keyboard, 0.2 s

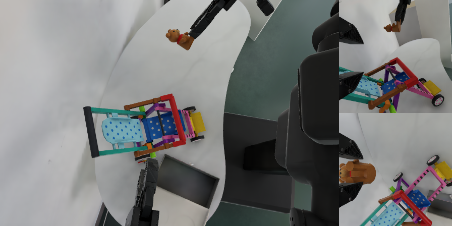R 76 610 407, -58 73 -37, -20 -56 -80, 42. L -50 561 0, 6 52 85, -33 81 -48, 52. Camera 963, 0 97 24, 100 0 0

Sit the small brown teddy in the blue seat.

R> a4 s18 q3 j2 x42 L> d3 k1 e1 j2
